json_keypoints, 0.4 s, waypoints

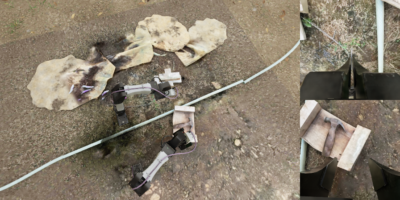R 389 -116 334, 77 9 -63, 13 -99 1, 75. L 344 247 289, 33 -7 -94, -20 -98 0, 3. Camera 121 -145 1512, 11 31 -94, 94 -34 0
{"right": {"points": [296.6, -127.1, 410.0, 383.3, -69.3, 333.8, 395.2, -163.6, 335.2]}, "left": {"points": [303.8, 254.8, 402.2, 341.7, 235.7, 289.4, 346.2, 257.9, 289.4]}}

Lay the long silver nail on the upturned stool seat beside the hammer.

{"right": {"points": [233.7, -247.5, 423.5, 294.0, -146.0, 366.9, 351.0, -233.8, 367.1]}, "left": {"points": [370.1, 157.5, 410.0, 404.8, 131.8, 297.6, 414.5, 149.2, 298.4]}}
